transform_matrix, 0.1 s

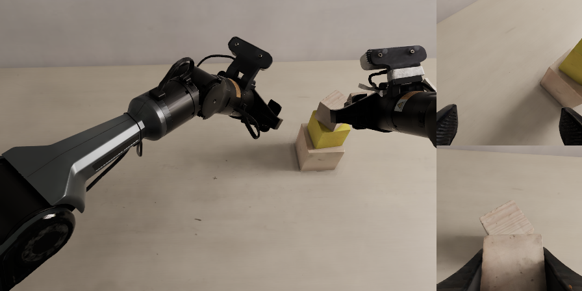R 369 -251 239, 69 9 -72, 13 -99 -1, 40. L 424 -75 190, 52 -46 -72, -66 -75 0, 85. Camera -8 0 684, 56 -1 -83, -1 -100 0
right matrix: 0.713 0.128 0.690 0.369 0.088 -0.992 0.093 -0.251 0.696 -0.006 -0.718 0.239; gripper: 0.040
left matrix: 0.543 -0.659 0.521 0.424 -0.473 -0.752 -0.459 -0.075 0.694 0.003 -0.720 0.190; gripper: 0.085

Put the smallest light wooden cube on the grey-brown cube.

right matrix: 0.711 0.126 0.692 0.381 0.087 -0.992 0.091 -0.249 0.698 -0.004 -0.716 0.239; gripper: 0.000
